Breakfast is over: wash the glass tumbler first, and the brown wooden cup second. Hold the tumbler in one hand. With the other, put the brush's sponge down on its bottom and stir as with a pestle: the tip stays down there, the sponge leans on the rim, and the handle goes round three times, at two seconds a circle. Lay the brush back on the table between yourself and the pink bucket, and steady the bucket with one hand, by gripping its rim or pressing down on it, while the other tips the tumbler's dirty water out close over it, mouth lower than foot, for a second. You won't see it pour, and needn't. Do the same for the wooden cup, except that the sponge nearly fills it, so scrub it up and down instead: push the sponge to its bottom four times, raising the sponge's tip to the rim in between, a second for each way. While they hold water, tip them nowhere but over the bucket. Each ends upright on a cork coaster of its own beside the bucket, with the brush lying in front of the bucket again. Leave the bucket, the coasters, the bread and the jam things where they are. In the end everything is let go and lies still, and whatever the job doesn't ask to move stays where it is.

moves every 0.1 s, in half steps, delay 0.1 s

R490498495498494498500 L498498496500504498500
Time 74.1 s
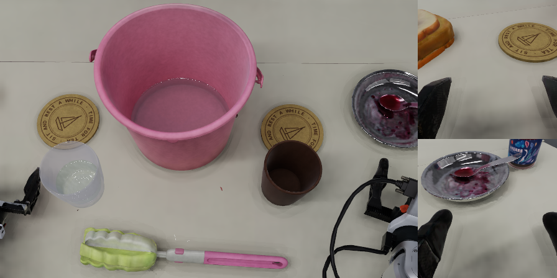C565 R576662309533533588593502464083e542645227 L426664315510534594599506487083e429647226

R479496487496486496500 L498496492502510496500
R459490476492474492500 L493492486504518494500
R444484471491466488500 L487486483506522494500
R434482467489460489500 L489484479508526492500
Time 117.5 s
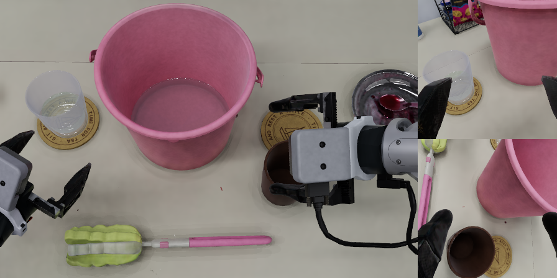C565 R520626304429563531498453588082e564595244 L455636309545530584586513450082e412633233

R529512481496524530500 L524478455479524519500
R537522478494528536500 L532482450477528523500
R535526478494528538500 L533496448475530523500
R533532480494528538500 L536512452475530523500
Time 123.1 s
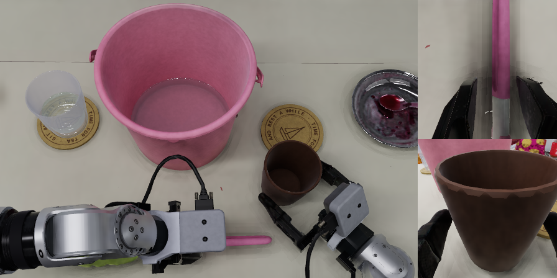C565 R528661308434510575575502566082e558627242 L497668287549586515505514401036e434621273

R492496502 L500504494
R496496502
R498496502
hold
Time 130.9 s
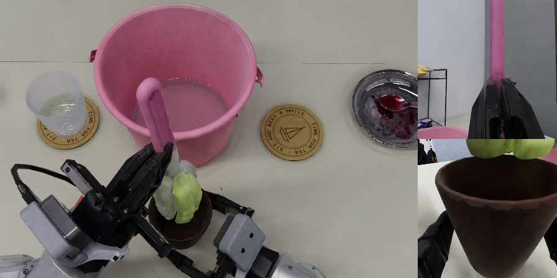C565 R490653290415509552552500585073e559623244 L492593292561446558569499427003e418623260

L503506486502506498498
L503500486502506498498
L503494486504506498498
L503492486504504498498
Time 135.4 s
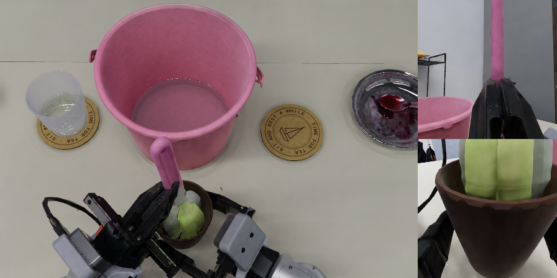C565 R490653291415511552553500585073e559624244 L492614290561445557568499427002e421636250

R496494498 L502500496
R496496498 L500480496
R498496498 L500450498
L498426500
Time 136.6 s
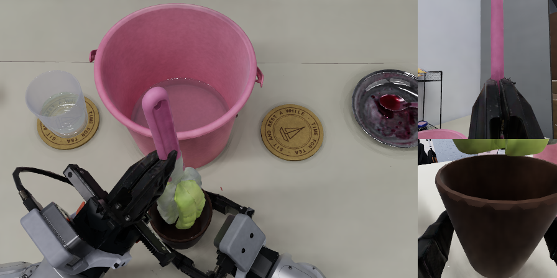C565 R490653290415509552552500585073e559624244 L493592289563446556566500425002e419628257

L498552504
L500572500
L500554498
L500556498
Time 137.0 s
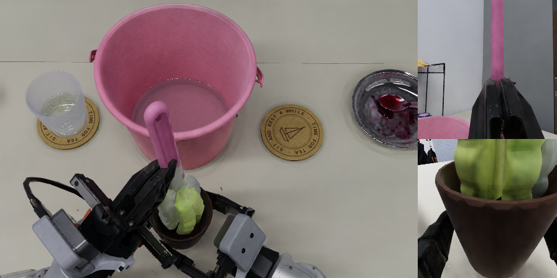C565 R490653291415509552552500585073e559623244 L492600290562446558568498426002e419632254

L500564496
L500564498
L500556496
L500554496
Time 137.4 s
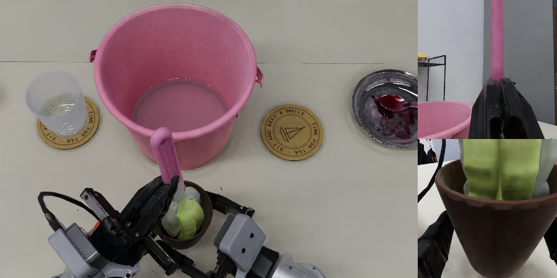C565 R490653291415510552552500585073e559623244 L492610290561446557568499426002e421636250

L500544498
L502528498
R496496500 L502500498
R496496500 L502482498
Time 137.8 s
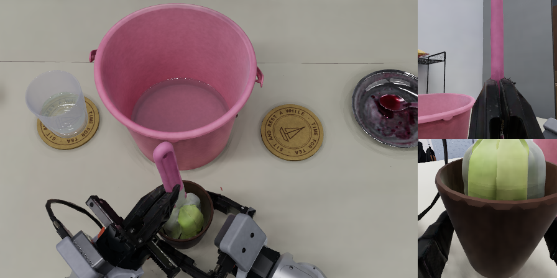C565 R490653291415510552553500585073e559623244 L492616290561445557568500426002e422638248

R498498500 L500450498
R498500500 L498424500
L498404498e485474521
L498404502e489472527
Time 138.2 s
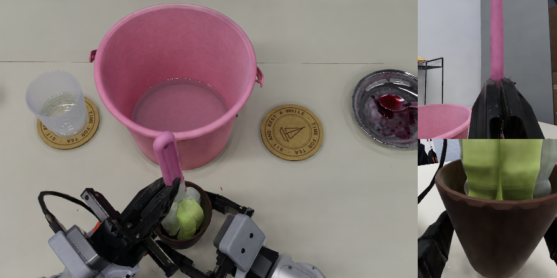C565 R489653290415509552552500586073e559624244 L493607290563445555567501426002e420635251

L498416502
L498430502
L498460502
L496478504
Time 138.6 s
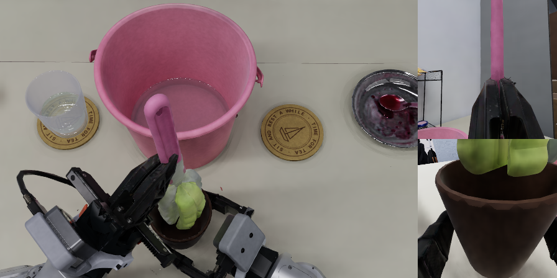C565 R489653291415509552552500585073e559624244 L493593289563445555566500425002e419630255

L496506504
L496524504
L496552504
L500572500
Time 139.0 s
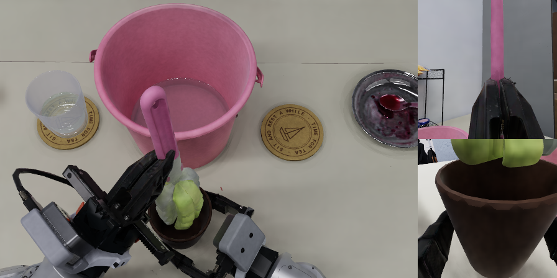C565 R489653291415510552552500585073e559624244 L492594290562446557567499426002e419630255

L500556498
L502556496
L502564496
L500564498
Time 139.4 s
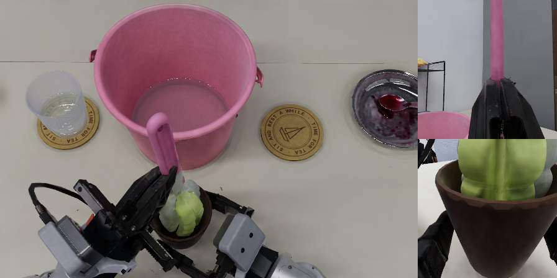C565 R489653291415510552552500585073e559624244 L492605290561446557568499426002e420635250

L500558498
L500554496
L502542496
L502528496
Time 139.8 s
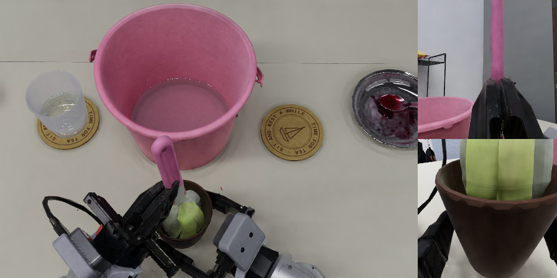C565 R490653291415510552553500585073e559624244 L492614291561445557568499427002e422639247

R500496498 L502502496
L502484496
L502452498
L500424500
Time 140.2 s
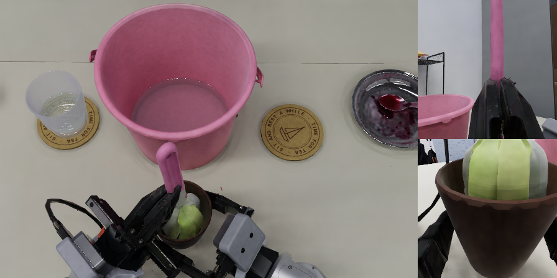C565 R489652291415509552552500585073e559624244 L493614290562446556567501426002e422639247

R502504500 L498438498e491488510
R502504500 L498472500e498498498
R502504500 L496496504
hold
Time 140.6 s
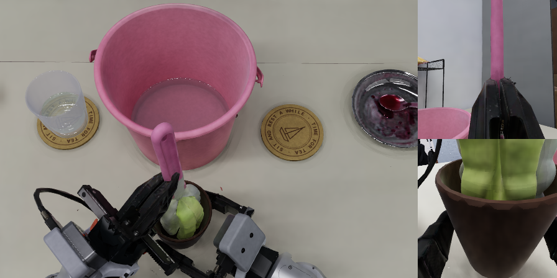C565 R489652291415509552552500586073e559623244 L493606290562446557567500426002e421637249

hold
hold
hold
hold
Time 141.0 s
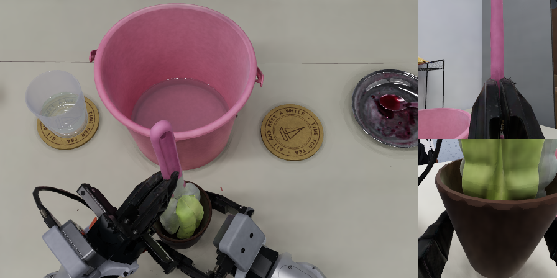C565 R489653291415509552552500586073e559623244 L492606290562445557567499426002e421637249

hold
L500484500
L500466500
L500440500
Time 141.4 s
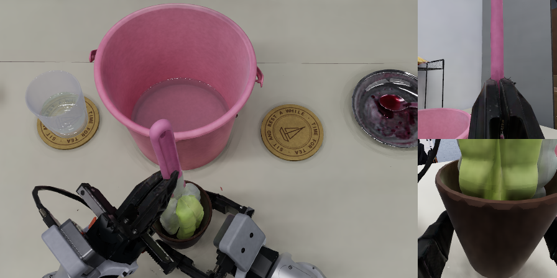C565 R489653291415509552552500585073e559623244 L493604290562446556567499426002e420636249

L500426502
L500418502
L498448502
L496462508495498514498
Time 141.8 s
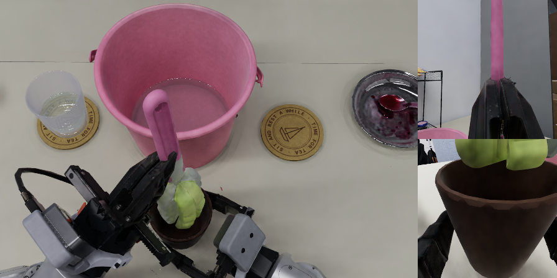C565 R489653291415509552552500585073e559623244 L493592289563445555566500425002e419630255

L495468514491498528498
R510500505500504500490 L495478518490498539498
R520498509500506500490 L495500520484498543498
R539494516500510502490 L493514524484498545498
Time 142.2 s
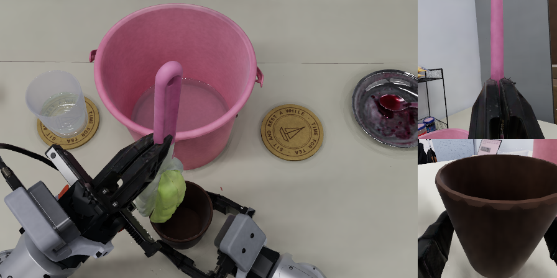C565 R490653291415510552553500585073e559623244 L492587291571459557566509425002e414618259

R551490521500512504490 L493514522484498545498
R565486527500516504490 L491514524484498543498
R574486532502518502490 L491514524486498545498
R580484534502520502490 L489522527486496545498
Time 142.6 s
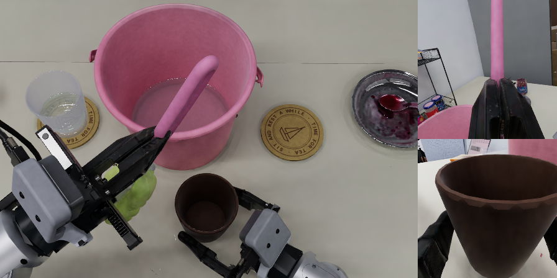C565 R500653294419510558559501581073e561621241 L492589293580485558560521423002e410605257

R582484536502522502490 L489530527486496545498
R557486525502516502490 L489524523489494529498
R557486527502514502490 L489534523489496529498
R563488527502516502490 L489544521490498535498
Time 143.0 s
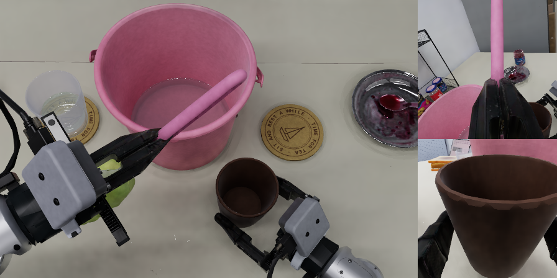C565 R511651298426510566567501575073e563618239 L492594294582507557553531421002e410597257

R557490525500514502490 L489532519493496528498
R557488525502516502490 L491548514492498530498
R566488529502516502490 L495564510490500535498
R570488529502518500490 L498576506492504538498
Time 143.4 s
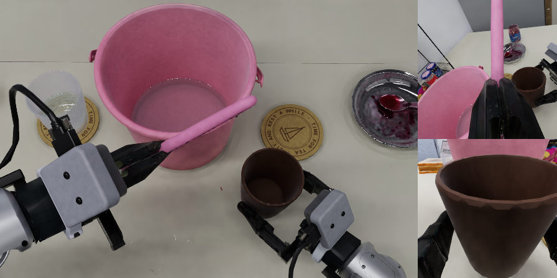C565 R520650301431510571572502569073e564616238 L492603294580526554544536418002e411595258

R561488525502516500490 L496580508494502536498
R547490518502512500490 L496570508496502530498
R535490516502508500490 L498568504497502528498
R527492513502506500490 L500570504499504526498e521528527
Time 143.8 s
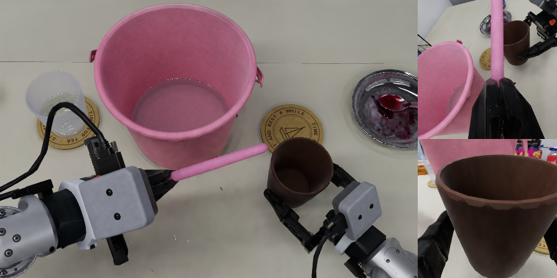C565 R529649305436510576577502564073e565615237 L493617291575545548531540414002e414596263

R525492511502506500490e502504492 L500578502499504526498e525532529
R520494509502506500490 L498552508501500518498
R514492509 L497548510503500520498
R506492508 L500560506501502522498
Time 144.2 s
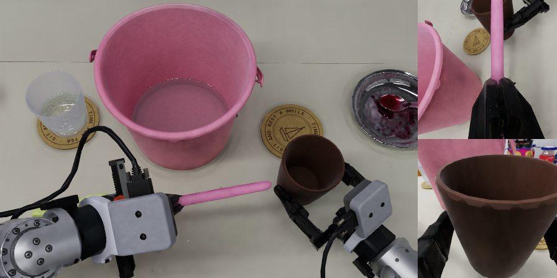C565 R532649306438509578579503562073e565616236 L493629289571557542520541411002e418601267

R504496506 L502576502499504526498
R504496504 L499558510501500520498
R504496504 L499560510501500520498
R502496504 L498566508501502522498
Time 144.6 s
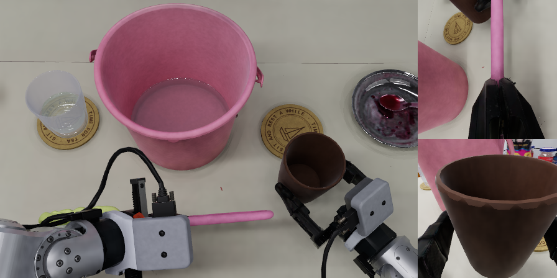C565 R532649306439509578579503561073e565616236 L494641286565566537510541409002e422605271

L502580502499504526498
L497558510501502522498
L497554510503500518498
L497552512503500516498
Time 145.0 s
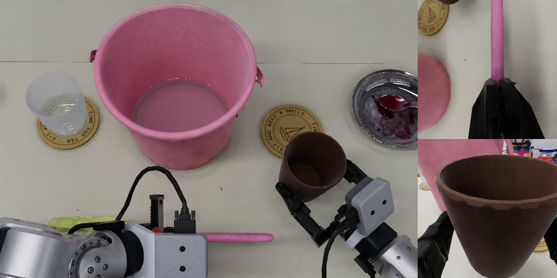C565 R532648306439509578579502561073e565616236 L495652284558575533501539408002e428609273

L502552508503500514498
L499542512505500514498
L499534510503500512498
L497522514504498508498
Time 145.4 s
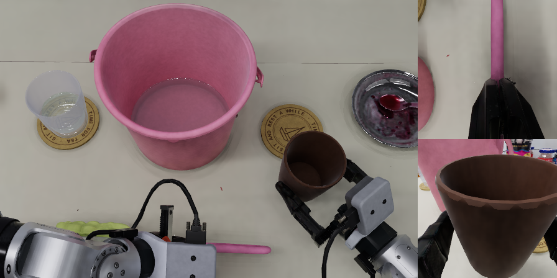C565 R532648306439509578579502561073e565616236 L496661283553579530496538408002e431613274

L497520514504498504498
L499518514
L501516514
L503514514
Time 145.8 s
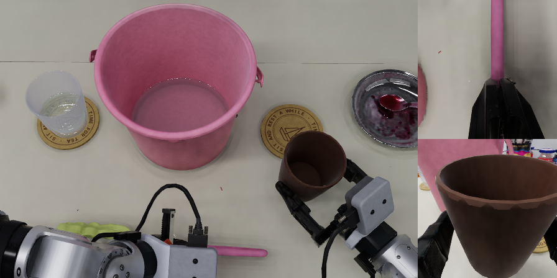C565 R532648306439509578579502561073e565616236 L495665283551581530494538408002e432615274

L503514512
L501514512504498502498
L503508512
L501502512
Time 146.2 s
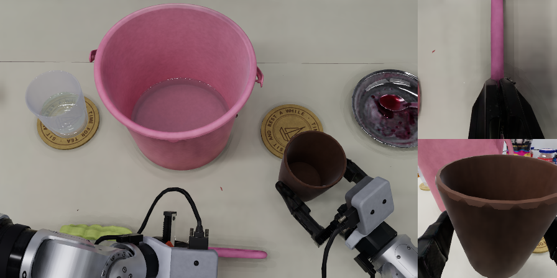C565 R532648306439509578579502561073e565616236 L495667283550581530494538408002e432616274

L501498512
L501498512
L501498512
L501498512
L501498510
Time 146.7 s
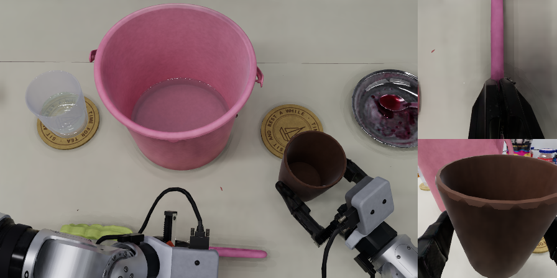C565 R532648306439509578579502561073e565616236 L495668284550581531494538408002e432616274

L500498506
L502498504
L502498504
hold
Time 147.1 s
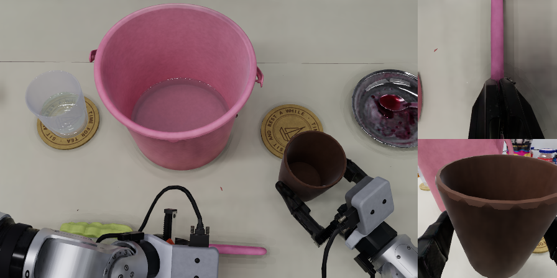C565 R532648306439509578579502561073e565616236 L495668284550581532495539408002e432616274

hold
hold
hold
L500500500500500500538
L500500500500500500538
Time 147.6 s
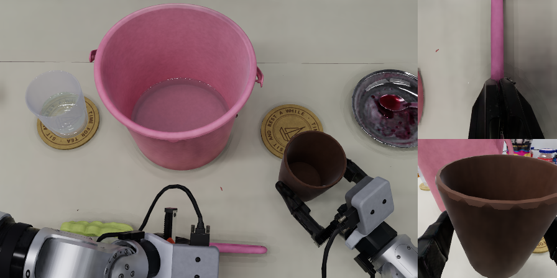C565 R532648306439509578579502561073e565616236 L495668285550581532495540408007e432616274

L500500500500500500528
L500500500500500500509
hold
hold
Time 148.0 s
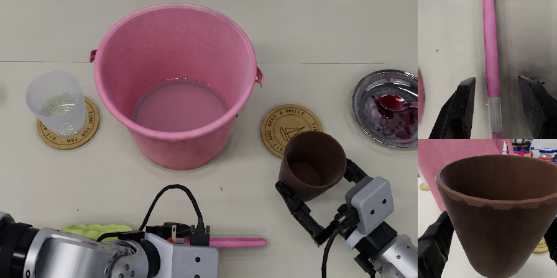C565 R532648306439509578579502561073e565615236 L495668285550581532495540408039e432616274

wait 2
R500486502 L494482494
R498472504 L488464491
R494446508 L474430491
R491430512502500502490 L464408496500502502500
R489414517 L453396512504508502500
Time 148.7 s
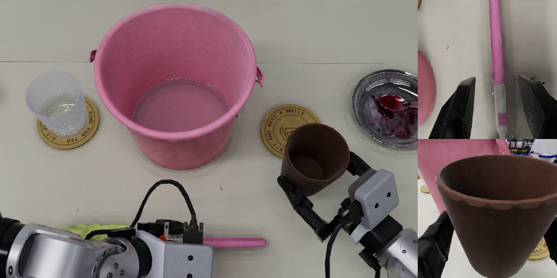C565 R532642307438510578579500562073e566611236 L493660285550580533495541409039e429611274

R485408519 L451398522504514504500
R481404523500500504490 L450398539506516504500
R477406527 L456396544508518502500
R468412536 L452398550508520504500
